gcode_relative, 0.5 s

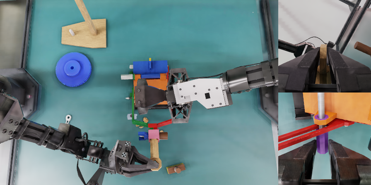R -1 -94 52, 17 -5 -98, 98 3 17, 14. L -206 -15 133, -22 -97 11, -41 -1 -91, 7. Camera -156 -7 792, 22 4 -97, 0 -100 -5

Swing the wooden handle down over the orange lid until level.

T1 G91 G1 X0.6 Y-0.5 Z0.0 A0.0 B0.0 C0.0 S0.0
T2 G91 G1 X-0.5 Y0.2 Z0.1 A0.1 B-0.2 C0.0 S17.9
